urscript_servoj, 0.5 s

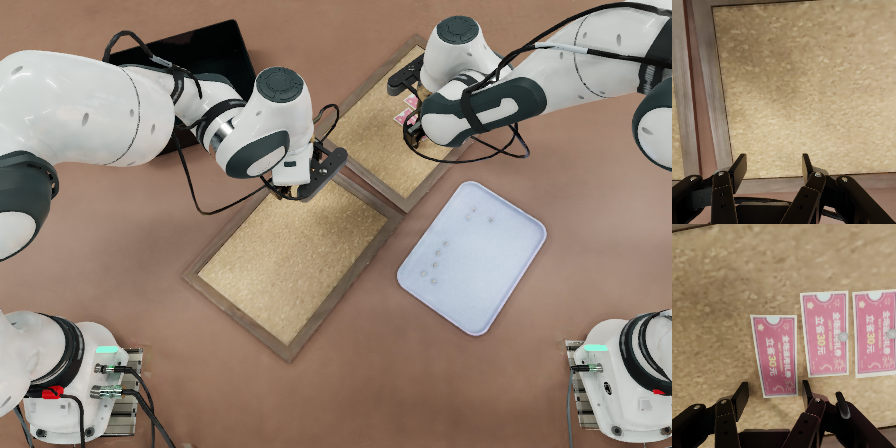R joints 27 34 8 -114 -8 149 1, 493 -182 12, 0 0 -100, 64 -77 0, 64. L joints -53 21 2 -127 0 148 80, 352 106 65, 0 1 -100, -75 66 1, 65. Camera -91 12 1038, 34 1 -94, 0 -100 -1
servoj([0.4637, 0.5988, 0.1329, -1.9949, -0.1455, 2.5989, 0.0198]) # right
rq_move(72) # right
servoj([-0.9178, 0.3705, 0.0355, -2.2161, 0.0087, 2.5836, 1.4041]) # left
rq_move(70) # left

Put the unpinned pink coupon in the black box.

servoj([0.4588, 0.5921, 0.1374, -1.9930, -0.1392, 2.5826, 0.0114]) # right
rq_move(255) # right
rq_move(69) # left
